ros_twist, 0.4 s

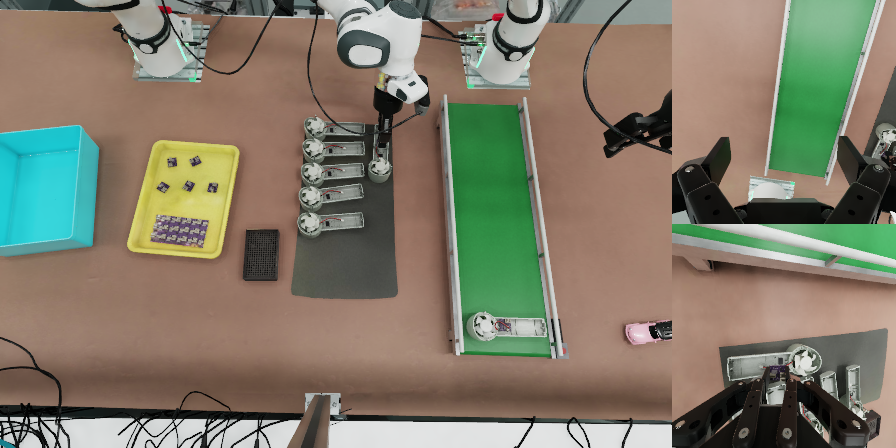R 310 147 75, 30 -1 -95, 95 -5 30, 28. L 551 508 466, -4 5 -100, 12 -99 -6, 88. Camera 885 23 1039, -32 0 -95, -2 100 1

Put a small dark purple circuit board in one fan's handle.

right_twist: {linear: {x: 0.000, y: 0.000, z: 0.002}, angular: {x: 0.00, y: 0.00, z: 0.00}}
right_gripper: {position: 0.000}
left_twist: {linear: {x: 0.000, y: 0.000, z: 0.000}, angular: {x: 0.00, y: 0.00, z: 0.00}}
left_gripper: {position: 0.089}
